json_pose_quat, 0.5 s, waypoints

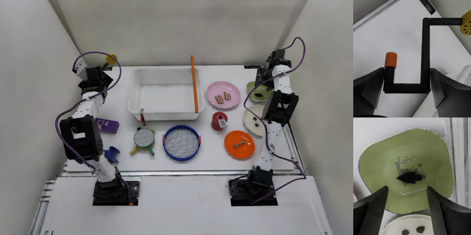R 541 -459 67, 40 -10 -91, -24 -97 0, 60. L 473 411 184, 75 43 -51, 65 -66 39, 70. Camera -201 36 959, 52 0 -85, -1 -100 0
{"right": {"position": [0.541, -0.459, 0.067], "rotation": [0.026, 0.970, -0.117, 0.211], "gripper": 0.060}, "left": {"position": [0.473, 0.411, 0.184], "rotation": [0.014, -0.763, -0.414, -0.496], "gripper": 0.070}}

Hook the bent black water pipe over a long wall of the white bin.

{"left": {"position": [0.426, 0.301, 0.246], "rotation": [-0.123, -0.797, -0.502, -0.312], "gripper": 0.029}}
